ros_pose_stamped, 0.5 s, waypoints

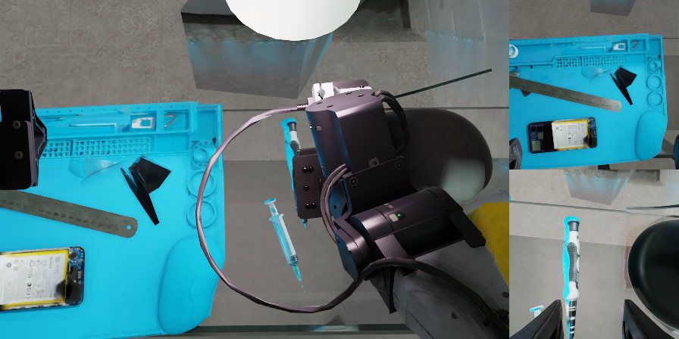R 322 -89 114, 57 6 -82, 11 -99 1, 40. L 277 221 302, 45 -1 -89, 0 -100 2, 98. Camera 101 -1 700, 34 0 -94, -1 -100 0
right_pose: {position: {x: 0.3222, y: -0.0894, z: 0.1136}, orientation: {x: -0.953, y: -0.052, z: -0.298, w: 0.013}}
right_gripper: {position: 0.0401}
left_pose: {position: {x: 0.2770, y: 0.2208, z: 0.3019}, orientation: {x: 0.973, y: 0.004, z: 0.232, w: 0.009}}
left_gripper: {position: 0.0982}

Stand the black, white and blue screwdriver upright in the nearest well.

right_pose: {position: {x: 0.3413, y: -0.0644, z: 0.0579}, orientation: {x: -0.940, y: -0.051, z: -0.336, w: 0.015}}
right_gripper: {position: 0.0395}
